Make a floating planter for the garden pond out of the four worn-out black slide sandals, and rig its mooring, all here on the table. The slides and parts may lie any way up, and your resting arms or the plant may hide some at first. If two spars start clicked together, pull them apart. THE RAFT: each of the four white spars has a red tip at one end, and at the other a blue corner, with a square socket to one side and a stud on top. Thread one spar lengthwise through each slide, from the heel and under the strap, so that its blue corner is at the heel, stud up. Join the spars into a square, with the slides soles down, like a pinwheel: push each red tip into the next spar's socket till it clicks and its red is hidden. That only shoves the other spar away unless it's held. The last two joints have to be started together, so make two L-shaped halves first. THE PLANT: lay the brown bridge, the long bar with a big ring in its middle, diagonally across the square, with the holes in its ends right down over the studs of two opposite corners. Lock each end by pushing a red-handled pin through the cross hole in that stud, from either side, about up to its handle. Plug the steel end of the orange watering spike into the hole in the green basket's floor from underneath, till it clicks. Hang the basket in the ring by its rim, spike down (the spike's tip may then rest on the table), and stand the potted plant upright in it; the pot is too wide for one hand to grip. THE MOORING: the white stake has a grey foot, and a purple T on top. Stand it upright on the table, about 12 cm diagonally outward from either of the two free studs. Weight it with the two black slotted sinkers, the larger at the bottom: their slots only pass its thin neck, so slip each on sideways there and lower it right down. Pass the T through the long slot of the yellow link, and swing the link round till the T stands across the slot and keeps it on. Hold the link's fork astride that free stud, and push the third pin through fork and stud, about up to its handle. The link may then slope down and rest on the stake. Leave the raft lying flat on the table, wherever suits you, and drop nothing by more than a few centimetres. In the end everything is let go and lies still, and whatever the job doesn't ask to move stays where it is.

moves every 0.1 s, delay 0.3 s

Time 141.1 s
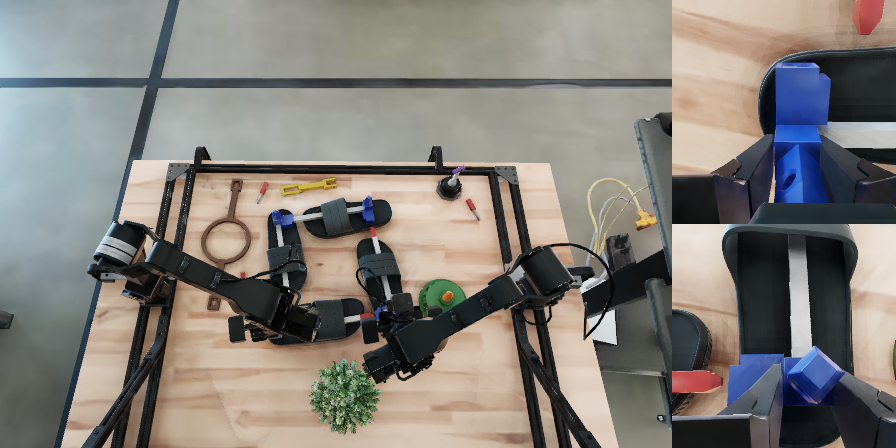C565 R538752311488580559598500519022 L470749298498600499598502519022

L508501501500501499490
L510501502
L509501502
L509501502
L509501502
L509500502500500499490
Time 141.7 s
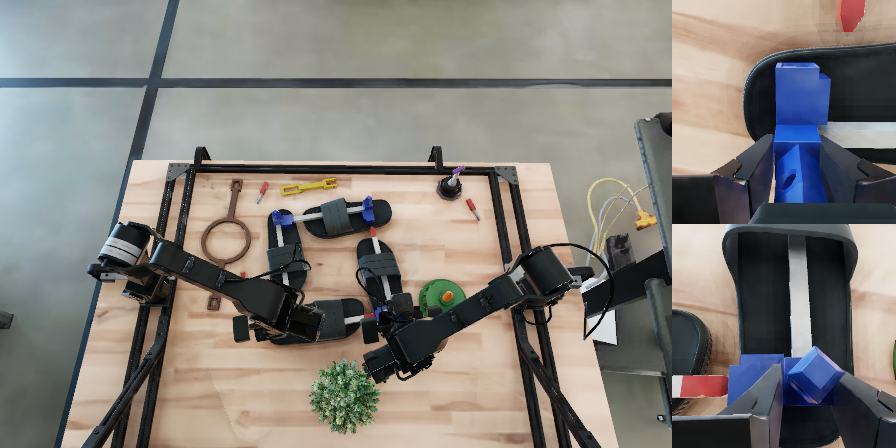C565 R538752311488580559598500519022 L473750298499600499598501518022

L509500502
L509500502
L510500501
L510500502
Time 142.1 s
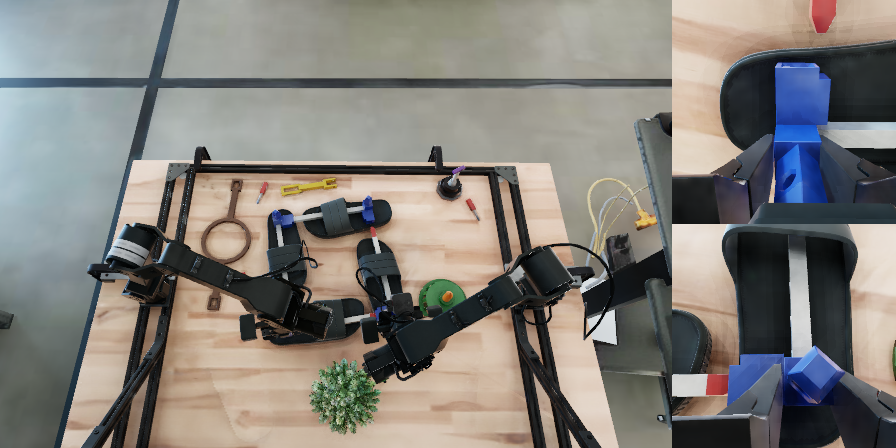C565 R538752311489580559598500519022 L476750299499600499598501518022

L509499502
L505500501
L502500500
hold
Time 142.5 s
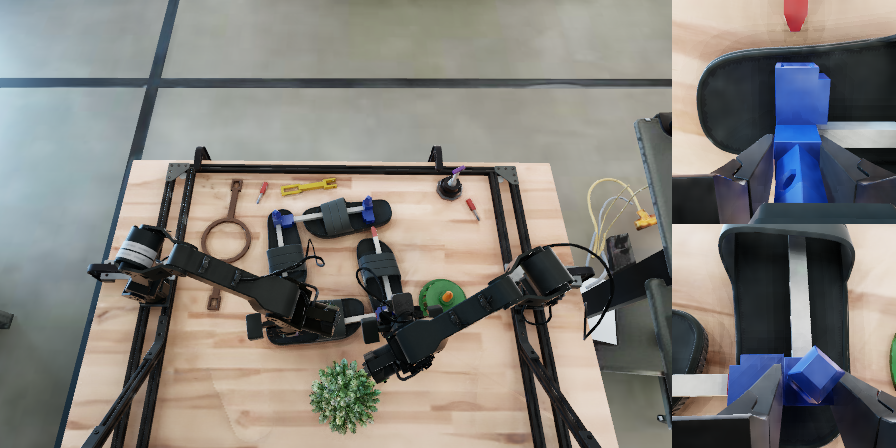C565 R538752312489580559598499519022 L480750300499600499598501518022

hold
R500500500500500500516 L500501501
R500500500500500500516 L499501502499501500490
R500500500500500500514 L499501502
hold
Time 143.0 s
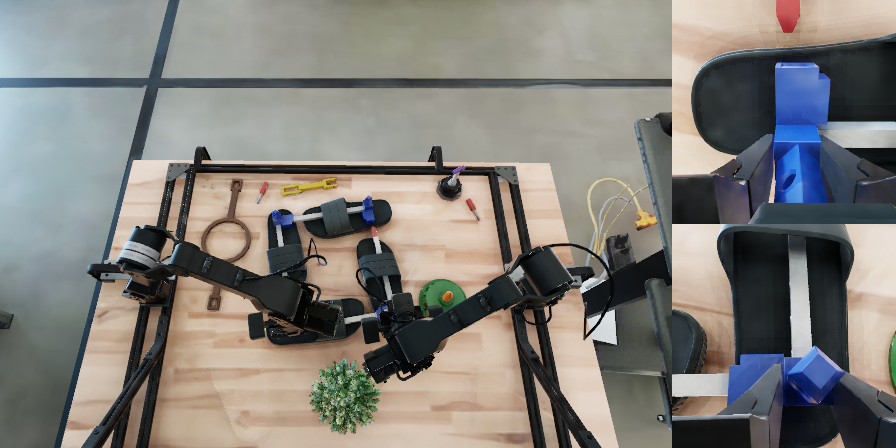C565 R539752312489580560598499519023 L480750300499600499598501518022

R501489500
R501479500
R500466505499503502509
R499458510497506503509
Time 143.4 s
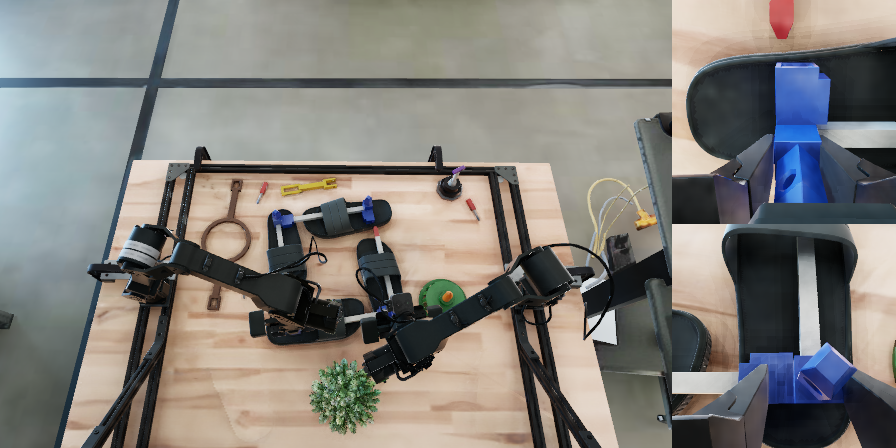C565 R538750311488580559598500519036 L480751301500600498599501517022

R497462521493511506506
R496471528491514508500
R493486537488520511500
R492495544486524513500
